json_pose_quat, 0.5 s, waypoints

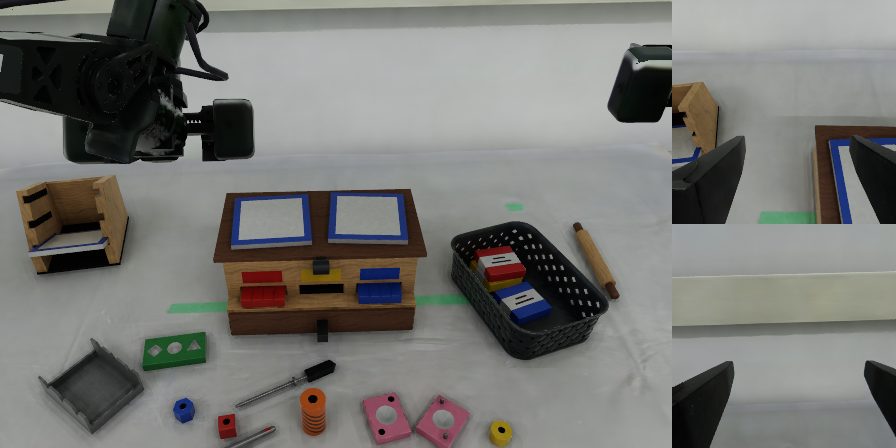R 383 -325 364, 100 -3 1, -3 -100 -1, 83. L 452 182 241, 77 2 -64, 1 -100 -2, 62. Camera -105 30 561, 78 -4 -62, -5 -100 0
{"right": {"position": [0.383, -0.325, 0.364], "rotation": [0.005, 0.705, -0.013, 0.709], "gripper": 0.083}, "left": {"position": [0.452, 0.182, 0.241], "rotation": [0.010, -0.905, -0.002, -0.425], "gripper": 0.062}}

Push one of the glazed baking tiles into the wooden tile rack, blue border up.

{"left": {"position": [0.492, 0.103, 0.178], "rotation": [0.006, -0.969, -0.003, -0.247], "gripper": 0.051}}
